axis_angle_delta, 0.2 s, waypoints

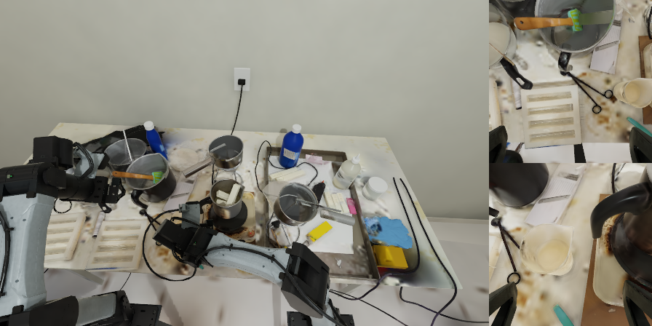R 250 126 151, 67 25 -70, 24 -96 -12, 91. L 274 355 307, 47 -1 -88, 0 -100 1, 98. Camera -65 -50 869, 64 1 -77, 4 -100 2

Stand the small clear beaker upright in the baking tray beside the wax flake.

right position: -0.1 2.4 -1.5; rotation: -0.90 0.38 0.20 10.0; gripper: 9.7
